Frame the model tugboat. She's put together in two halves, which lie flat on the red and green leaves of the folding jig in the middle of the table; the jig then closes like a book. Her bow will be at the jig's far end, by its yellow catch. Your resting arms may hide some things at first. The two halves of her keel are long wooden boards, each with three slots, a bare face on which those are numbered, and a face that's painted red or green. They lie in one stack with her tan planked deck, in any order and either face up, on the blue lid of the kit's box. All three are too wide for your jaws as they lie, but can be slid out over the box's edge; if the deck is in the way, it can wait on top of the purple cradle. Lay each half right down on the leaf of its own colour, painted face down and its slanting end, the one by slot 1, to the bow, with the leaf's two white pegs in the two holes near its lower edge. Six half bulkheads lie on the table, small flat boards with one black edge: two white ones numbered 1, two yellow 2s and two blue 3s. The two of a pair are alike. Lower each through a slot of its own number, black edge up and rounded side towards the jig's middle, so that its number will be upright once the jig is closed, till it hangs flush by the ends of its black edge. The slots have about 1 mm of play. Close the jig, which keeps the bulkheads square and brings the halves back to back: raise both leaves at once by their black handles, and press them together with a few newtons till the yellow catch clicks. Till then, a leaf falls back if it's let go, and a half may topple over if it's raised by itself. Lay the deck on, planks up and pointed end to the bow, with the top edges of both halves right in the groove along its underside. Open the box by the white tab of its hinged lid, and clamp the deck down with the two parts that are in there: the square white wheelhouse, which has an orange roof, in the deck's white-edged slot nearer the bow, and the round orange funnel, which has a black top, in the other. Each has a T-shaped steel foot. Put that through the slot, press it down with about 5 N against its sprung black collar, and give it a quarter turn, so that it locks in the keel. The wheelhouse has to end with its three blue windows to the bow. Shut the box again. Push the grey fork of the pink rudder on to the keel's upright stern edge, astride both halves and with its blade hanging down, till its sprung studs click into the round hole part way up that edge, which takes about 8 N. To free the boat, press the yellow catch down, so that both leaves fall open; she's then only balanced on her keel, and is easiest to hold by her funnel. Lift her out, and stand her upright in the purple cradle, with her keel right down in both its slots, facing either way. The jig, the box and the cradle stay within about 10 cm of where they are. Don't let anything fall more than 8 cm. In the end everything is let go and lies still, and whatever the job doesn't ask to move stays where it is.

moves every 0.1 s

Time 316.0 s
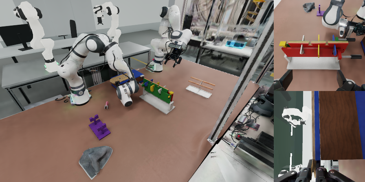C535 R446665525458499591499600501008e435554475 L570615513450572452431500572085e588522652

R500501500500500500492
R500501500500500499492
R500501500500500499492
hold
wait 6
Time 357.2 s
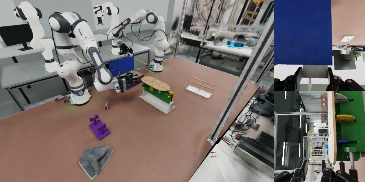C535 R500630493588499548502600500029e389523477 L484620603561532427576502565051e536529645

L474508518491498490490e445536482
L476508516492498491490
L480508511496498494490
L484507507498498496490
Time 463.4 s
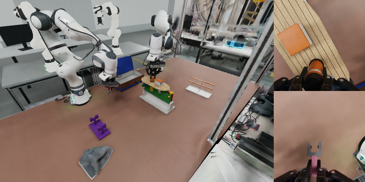C535 R443650478480594527403484484011e359521485 L534634493499600500403499475031e561535606

R546434543482481515490
R550441545479480513490
R556455549475479508490
R561467553474478505490
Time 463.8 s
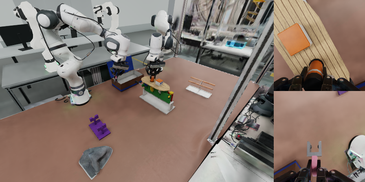C535 R455631492471596499409472470011e364521488 L534634493499600500403499475031e561535606

R565486557475477498490
R566500560476477493490
R566519560481478487490
R566532561486478482490
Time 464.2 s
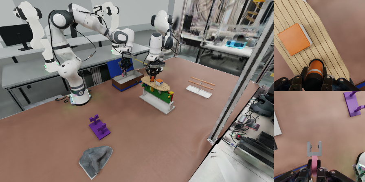C535 R472629509486594470415473455011e377521491 L534634493499600500403499475031e561535606

R563544558493479480490
R558551555497480480490
R550552548502482483490
R541553542504485486490
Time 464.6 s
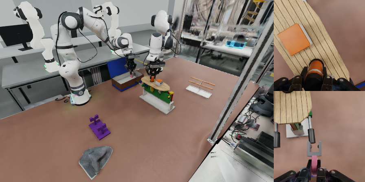C535 R488641524514593466422489439011e388523493 L534634493499600500403499475031e561535606

R534549527505489490490
R532545515504492492490
R531539499503495496490
R531535486502498498490
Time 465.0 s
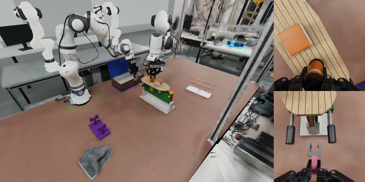C535 R496653528525592471427498431011e397526493 L534634493499600500403499475031e561535606

R530528480
R531522480e533513490
R529516485e529512490
R527512490
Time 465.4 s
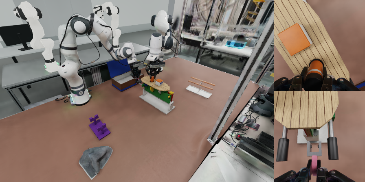C535 R502657520525592471427498432011e402528491 L534634493499600500403499475031e561535606

R521510498
R515509503
R511508506
R510507507
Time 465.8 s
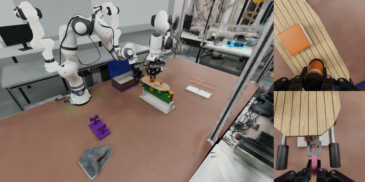C535 R504658519525592471426499432011e404528490 L534634493499600500403499475031e561535606

R510507506
R510507506
R509507504
R506506503
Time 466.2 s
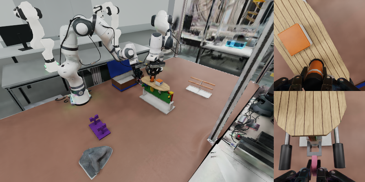C535 R506659520525593472427499432011e406529490 L534634493499600500403499475031e561535606

R504504501
hold
hold
R498497500
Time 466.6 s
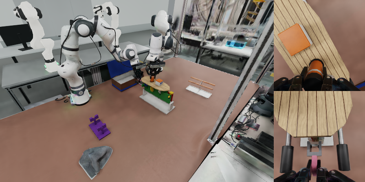C535 R507660520525593472427499432011e408530490 L534634493499600500403499475031e561535606

R497497500
R497497499
R498497498
R498498498
R498498498
R498498498
R498498498
R498498498
R498498498
R498498498
